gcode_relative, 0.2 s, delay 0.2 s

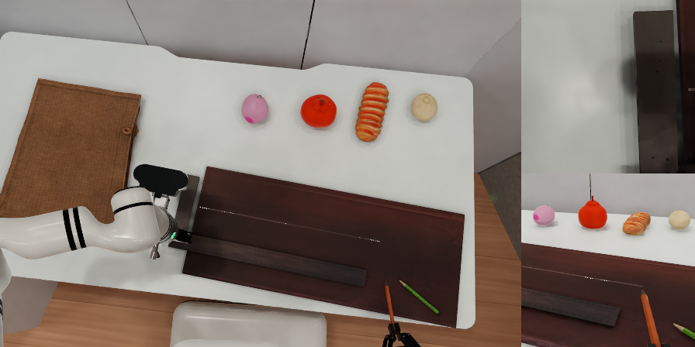R 112 -291 65, 87 18 -47, 20 -98 0, 7. L 250 180 27, 0 0 -100, -9 -100 0, 32. Camera 177 -14 971, 24 3 -97, 11 -99 0

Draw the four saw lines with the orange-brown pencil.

T1 G91 G1 X4.1 Y-0.6 Z3.8 A-2.8 B1.9 C4.2 S0.0
T2 G91 G1 X0.3 Y-0.3 Z0.2 A0.0 B0.0 C0.0 S0.0
